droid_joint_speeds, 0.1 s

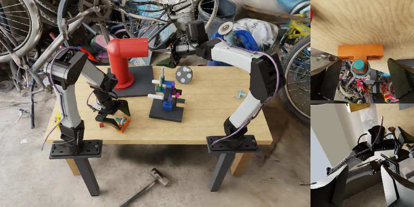R joints 33 79 62 -11 -27 81, 279 -18 724, 41 81 -42, -26 -34 -91, 62. L joints -26 100 38 -28 20 -88, 165 147 431, -16 -30 -94, 88 -48 1, 86. Camera -578 26 1402, 66 -3 -75, -4 -100 0

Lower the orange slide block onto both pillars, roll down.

[0.00, 0.00, 0.00, 0.00, 0.00, 0.00, 0.28, 0.01, -0.01, 0.01, -0.02, 0.00, 0.01, 0.00]
